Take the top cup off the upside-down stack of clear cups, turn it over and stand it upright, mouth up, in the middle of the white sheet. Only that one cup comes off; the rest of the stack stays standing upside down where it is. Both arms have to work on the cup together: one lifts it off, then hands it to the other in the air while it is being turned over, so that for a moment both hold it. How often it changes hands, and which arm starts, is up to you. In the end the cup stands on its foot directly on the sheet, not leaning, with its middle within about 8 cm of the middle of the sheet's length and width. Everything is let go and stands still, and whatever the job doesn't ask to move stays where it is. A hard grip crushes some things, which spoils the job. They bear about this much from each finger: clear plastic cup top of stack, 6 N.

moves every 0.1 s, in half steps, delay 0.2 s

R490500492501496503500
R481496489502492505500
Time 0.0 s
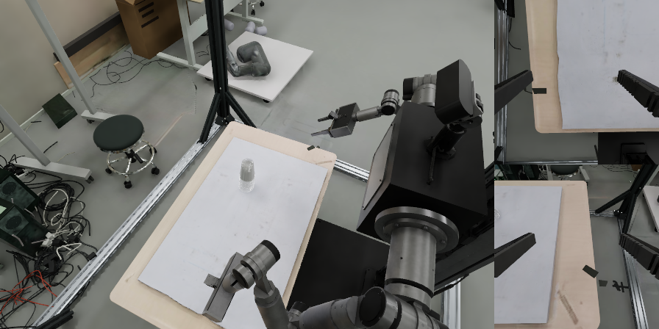C552 R580730480432564535544499590092e697706438 L476728305474596513544500590092e525712274

R460496473500482512495
R441494461501474519495
R428492452501470519495
R417494443501468519495
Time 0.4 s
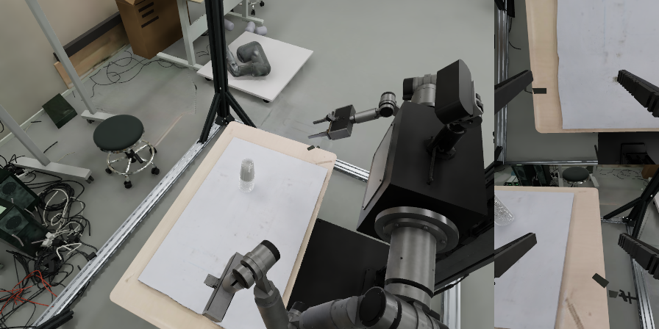C552 R571729473422557525532502595089e697706442 L476728305474596513544500590092e525712274

R414490441502470522495
R414490441502470522495
R414490441502468522495
R414492444500470521495
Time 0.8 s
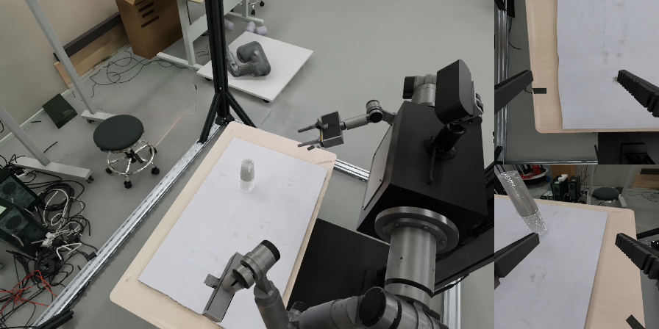C552 R553729459411545504508505600083e692708453 L476728305474596513544500590092e525712274

R414490441500470521495
R412488440502468522495
R415488447503470520495
R416490454501472519495
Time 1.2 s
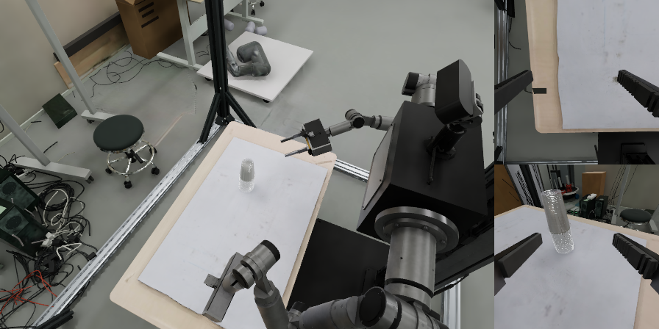C552 R535728444407531481482505598076e678710468 L476728305474596513544500590092e525712274

R420494459500480516500
R429502468500488509500
R448498483502494505500
R466494491
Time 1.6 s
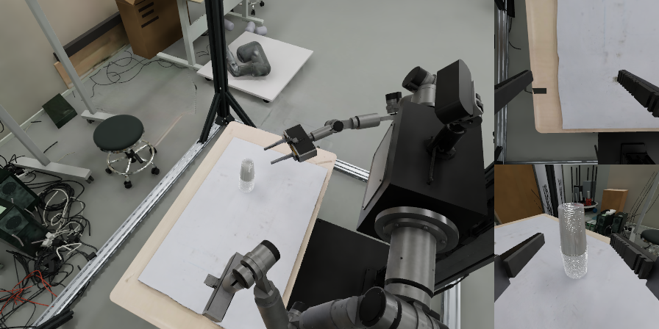C552 R520730436408522467466501594072e661710481 L476728305474596513544500590092e525712274

R482494495
R493492501
R497494501
R497494501
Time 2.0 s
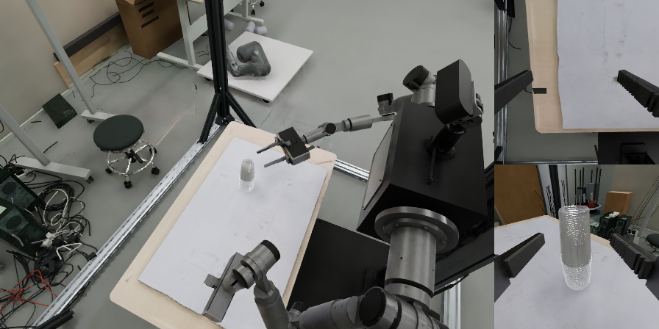C552 R516730435408522467466501594072e655711481 L476728305474596513544500590092e525712274

R496492503
R496492503
R497496501
hold
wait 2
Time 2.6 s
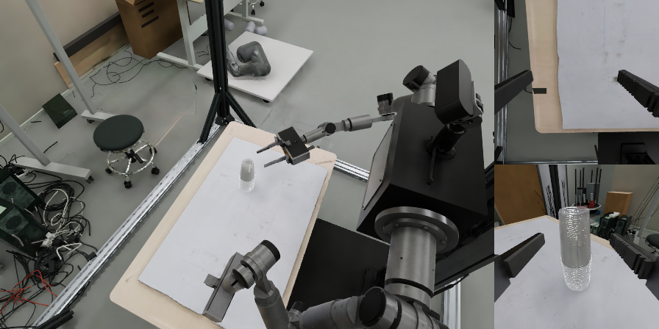C552 R515730435408522467466501594072e654712481 L476728305474596513544500590092e525712274

R484500491
R469502485
R452504476500500500495
R438504471500500500495
R444502474499500502495
R454504480497500501495
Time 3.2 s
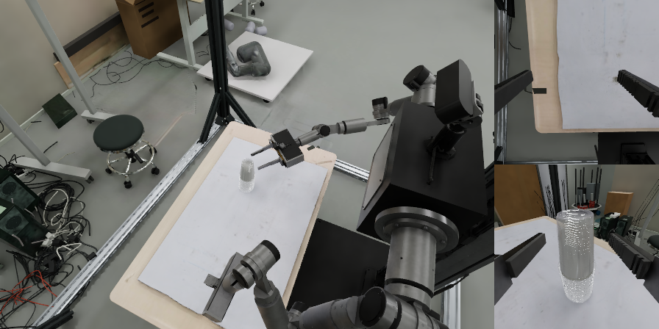C552 R506730430408522467466500594068e647714476 L476728305474596513544500590092e525712274

R471504486500500500495
R481502492500500500495
R490502497500500500495
R498500499500500500495
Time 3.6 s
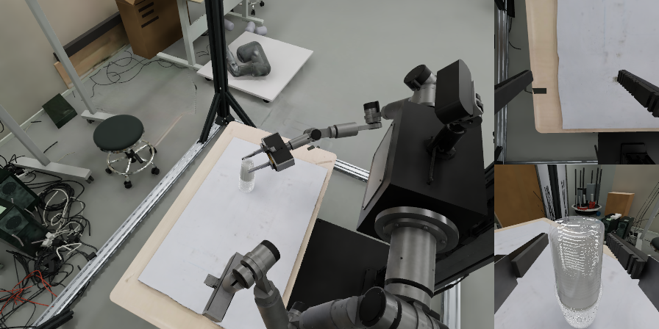C552 R498731427408521467466501594062e639716473 L476728305474596513544500590092e525712274

R500500500500500500495
R500500500500500500495
R500500500500500500495
R500500500500500500495
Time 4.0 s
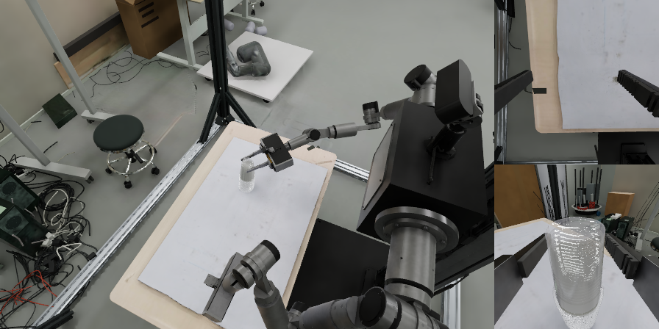C552 R498731427408521467466501594057e638716473 L476728305474596513544500590092e525712274

R500500500500500500495
hold
hold
hold
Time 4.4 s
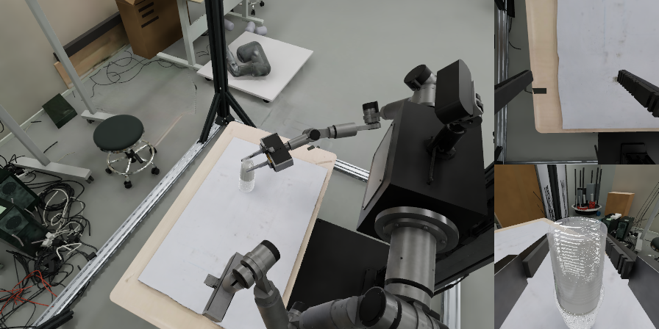C552 R498731427408521467466501594052e638716472 L476728305474596513544500590092e525712274

hold
R500490500
R500482500
R500462500
R500442500
R500428500
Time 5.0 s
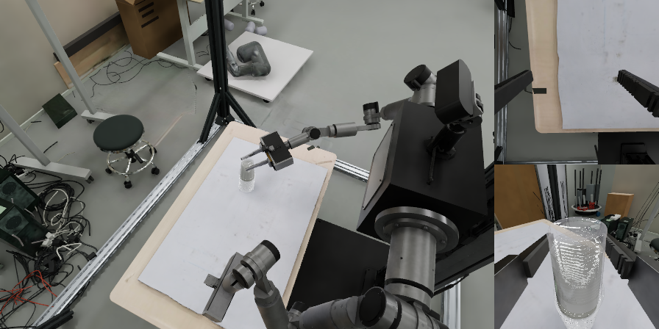C552 R498727427408521467466501594052e638717471 L476728305474596513544500590092e525712274

R500418500
R500418500
R501422498
R499446502
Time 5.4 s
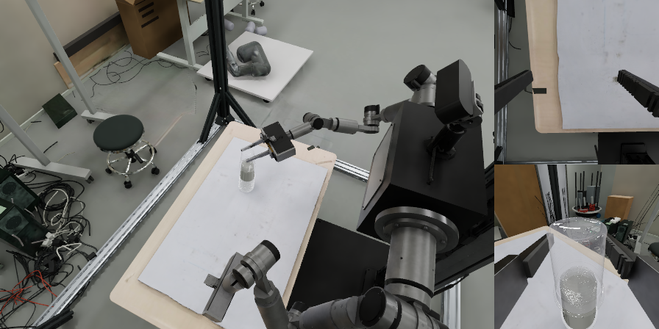C552 R498710427408521467466501594052e635717468 L476728305474596513544500590092e525712274

R499466502
R500484500
R501494498
hold
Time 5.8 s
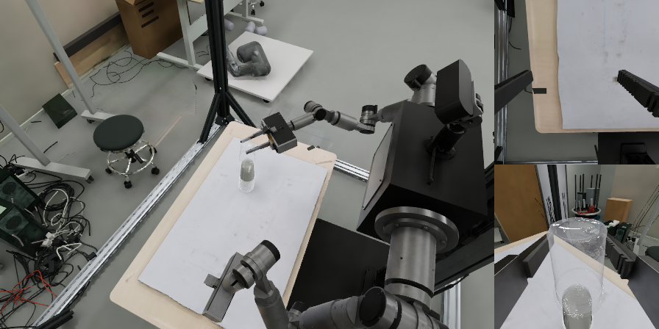C552 R498701427408521467466500594052e632717468 L476728305474596513544500590092e526712274

hold
R499500497492502498500 L499502515505502503500
R498500495485502494500 L495504529511504506500
R497500485468506487500 L494508561520508509500
R495498477454512484500 L492508589531512515500
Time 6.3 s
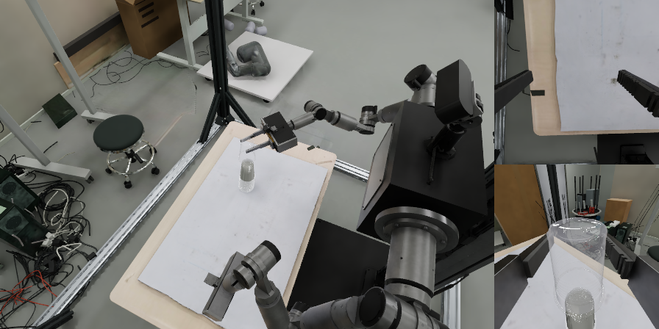C552 R498701426408521466467506594052e631717464 L476728308472595517545497589092e528713274

R492498468443514480500 L494502602536516517500
R492498464436514476500 L497496606538516518500
R493498459433514477500 L505490603538516518500
R493498459433514477500 L509482601540516519500
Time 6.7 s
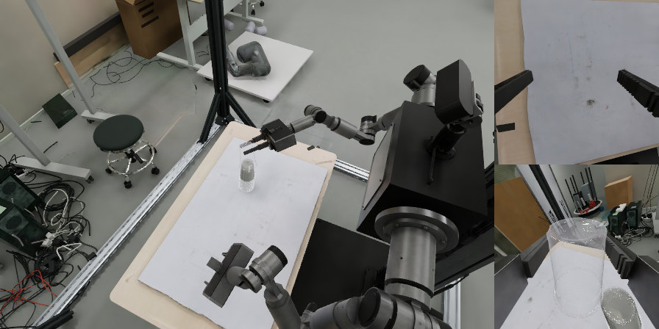C552 R496700421408521467478544587052e629720453 L474728326465585540555483582092e537717274

R493498458434514475500 L515474593539516517500
R491496458434514475500 L519468590539516517500
R491498458433516477500 L525462584541516518495e572512505
R493498459433516477500 L531458576539516517495
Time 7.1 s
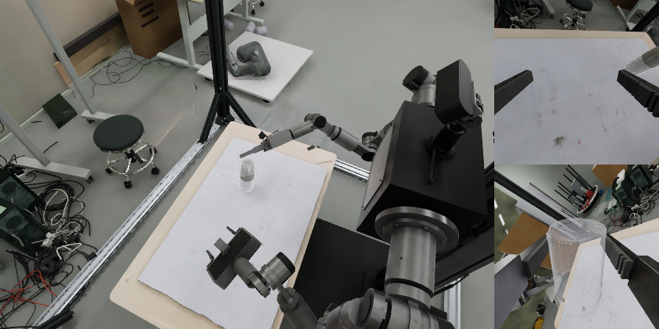C552 R494699412408521467502587549052e626720431 L477722351461559571570469565092e554722274

R493496467431514476500 L537454570539516517495
R494496474433514477500 L539450562541514518495
R497498480434514475500 L545448552539514517495
R498498487434516475500 L548446545538516518495
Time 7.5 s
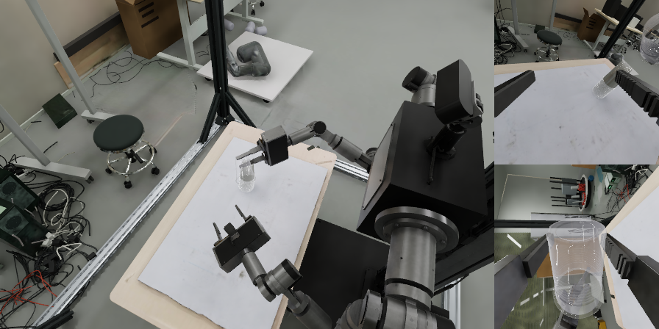C552 R493699405408520467522598498052e624715412 L484712366465530589581463545086e566724271

R498498495441514479500 L551446539538516518495
R501500498449510481500 L553446536537516516495
R501500498464508487500e499494490 L540458535528512511500
R499498497479506493500e505506507 L528466536521508507500
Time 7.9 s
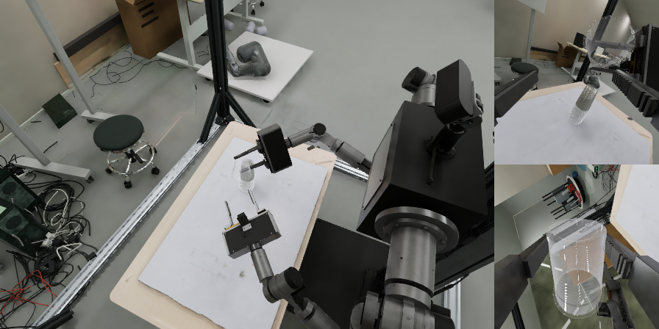C552 R492699404408521467535581453052e623710400 L495699376474498597591466523080e571724265

R500500500492502498500 L512480527511504504500
L500492516
L498498508
Re500506509
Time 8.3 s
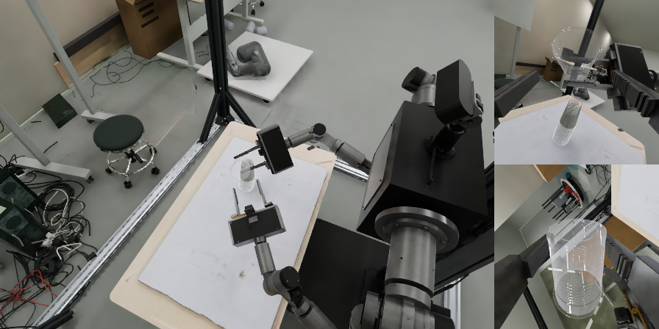C552 R492699403408521467537575444052e623710399 L499695381478488597593467517079e570724263

Re500506509
hold
hold
hold
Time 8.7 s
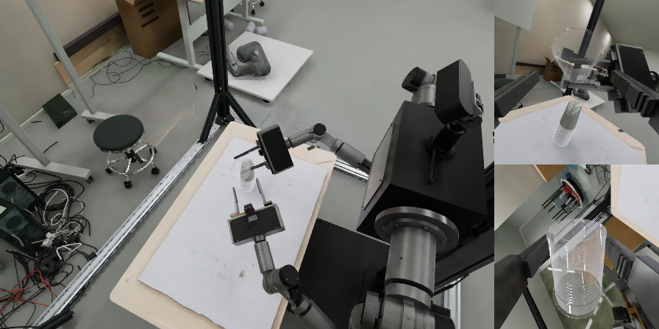C552 R493699403408521467537575445052e623710400 L499695382478488597593467517079e569724265

L498496517502500501500
L493494533504500500500
L487490550505500498495
L483486564505500498495
L484486558504500500495
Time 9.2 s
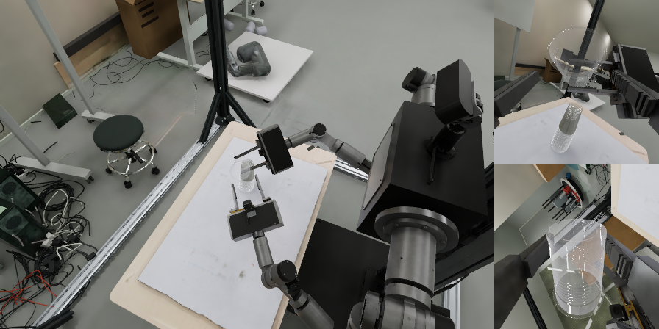C552 R493699403408521467537575445052e623710400 L497694388478486597593466516077e567724270

L488488546504500502495
L493492530502500501495
L495494518500500500495
L498496508500500500495
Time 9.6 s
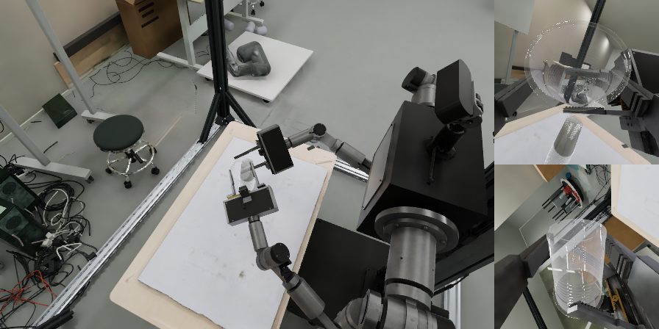C552 R493699403408521467537575445052e623710400 L495692398478483596593466515071e564723278

L501498503500500500495
L500500500500500500495
L500500500500500500495
L500500500500500500495
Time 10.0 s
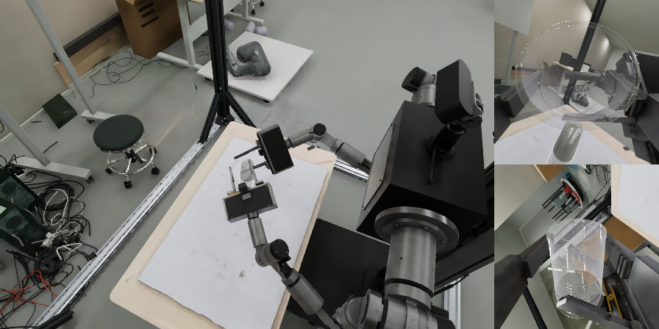C552 R493699403408521467537575445052e623710400 L494692400478483596593466515065e563723280

L500500500500500500495
L500502500500500500495
L500500500500500500495
L500500500500500500495
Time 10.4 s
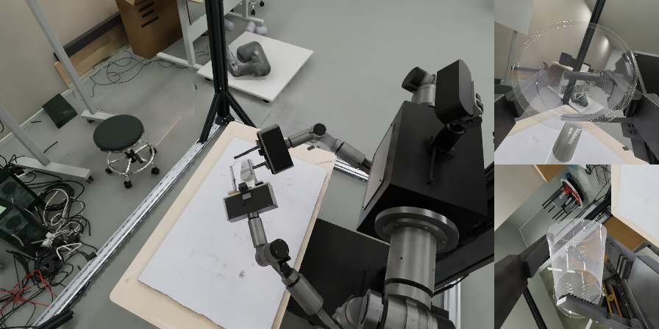C552 R493699403408521467537575445052e623710400 L494691400478483596593466515060e563723280

hold
L500500500500500500508
hold
hold
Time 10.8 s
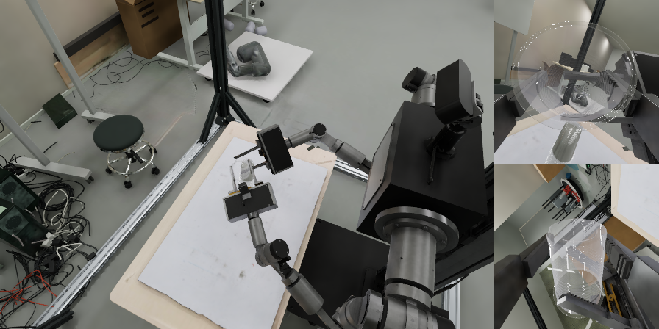C552 R493699403408521467537575445052e623710400 L494692400478483596593466515060e563723280

hold
R500500500500500500529
R502500501500500500529
R521494507500500500519
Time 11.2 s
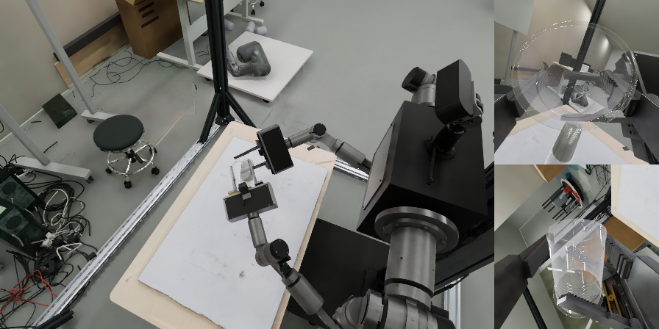C552 R493699403408521467537575445061e624711401 L494692400478483596593466515060e563723280

R540490515500500500506e525516513
R566488525e540520515
R586484531
R585484528 L501514498493500501500
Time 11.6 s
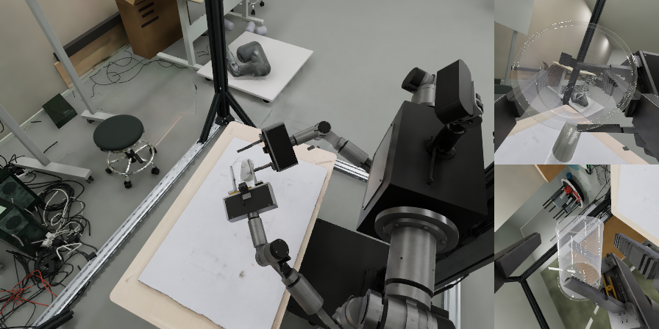C552 R499697406408520467536575445080e627712402 L494692400478483596593466515060e563723280

R580486528 L502528496484500500500
R561490522 L505556491470500502500
R541490516 L508584486457500504500
R521496507 L511606481450500504500
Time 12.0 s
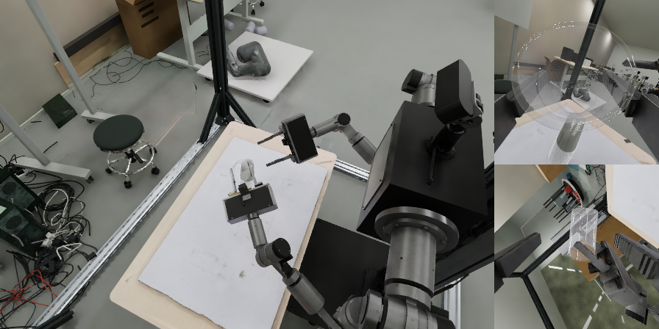C552 R517693412408520467536575445080e636715403 L495698399478496598593468519060e565723281

R505500503 L510616478447500505500
L510620478447500505500
L510620478448500503500
L510618478448500503500
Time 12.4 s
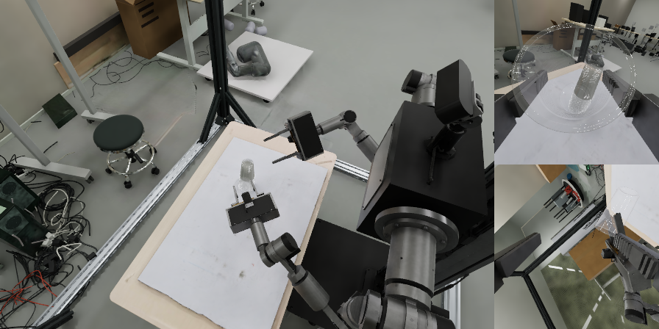C552 R520692413408520467536575445080e639715403 L497723394478533592594482529060e567723285

L508614481447500505500
L505592487457500504500
L502574492464500503500
L500554496478500502500
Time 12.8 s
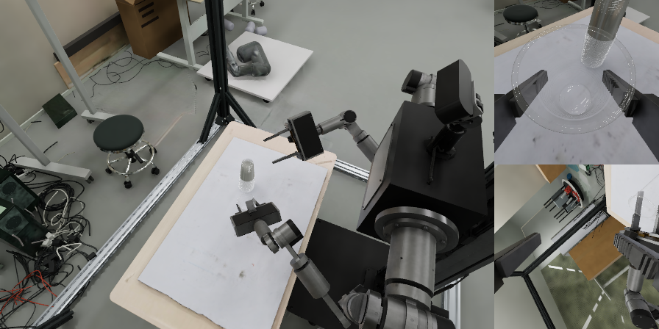C552 R520692413408520467536575445080e639715404 L499745391477561576594494533060e568722289

L500534500493500501500
L500522500
L500516500
L500514500
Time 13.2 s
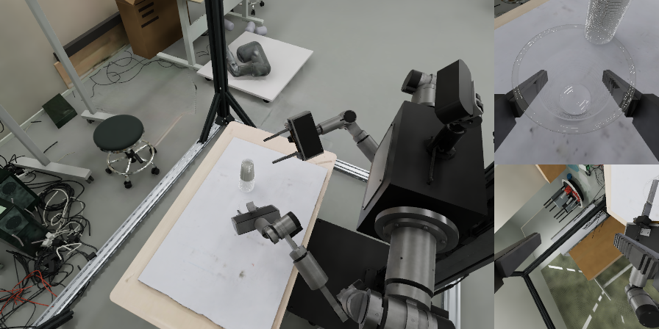C552 R520692413408520467536575445080e639715404 L500755391477570567594500533060e567721292

L500512500
L500510500
L500506500
hold
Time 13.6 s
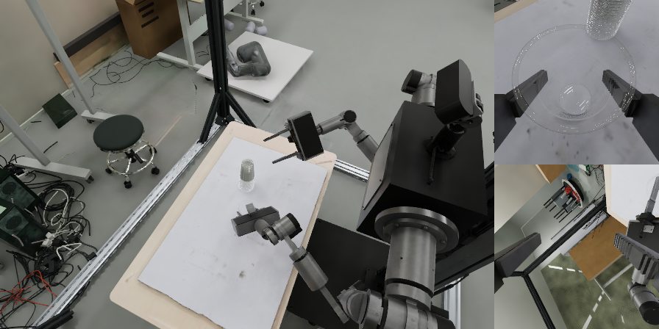C552 R520692413408520467536575445080e639715404 L499758390476571567594500533060e567721292

hold
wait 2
L500500500500500500526
L501500498500500500526
L505482487500500500516
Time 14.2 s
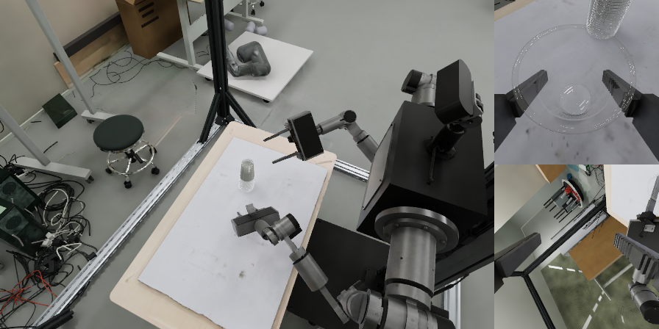C552 R520692413408520467536575445080e639715404 L499758390476571567594500533065e567721292

L509468475
L512446461
L519432449
L520430447
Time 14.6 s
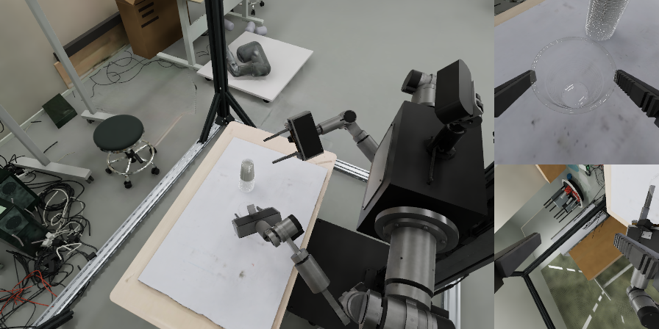C552 R520692413408520467536575445080e639715404 L501751385477570567594500533085e568722290

L519430449
L513452464
L508472477
L504486489
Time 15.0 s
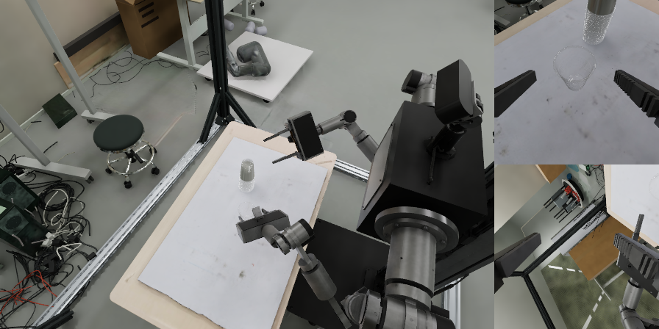C552 R520692413408520467536575445080e639715404 L505738375477570567594500533085e569722288

L502496496
hold
hold
hold
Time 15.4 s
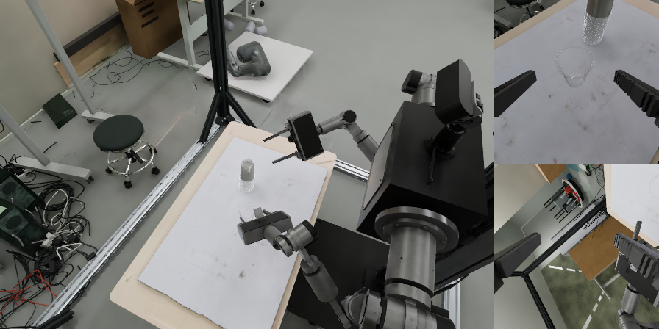C552 R520692413408520467536575445080e639715404 L505736374477571567594500533085e569722288

hold
hold
hold
hold
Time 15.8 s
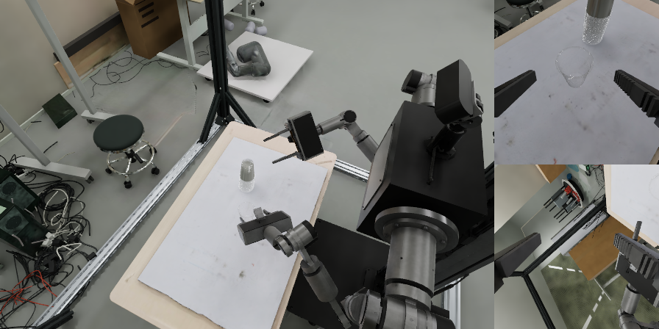C552 R520692413408520467536575445080e639715404 L505736374477571567594500533085e569722288

hold
hold
hold
hold
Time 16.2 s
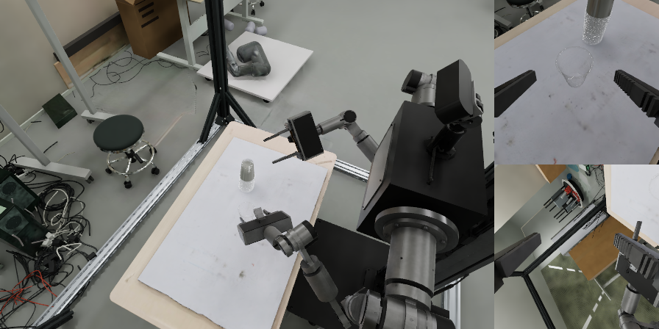C552 R520692413408520467536575445080e639715404 L505736374477571567594500533085e569722288

hold
hold
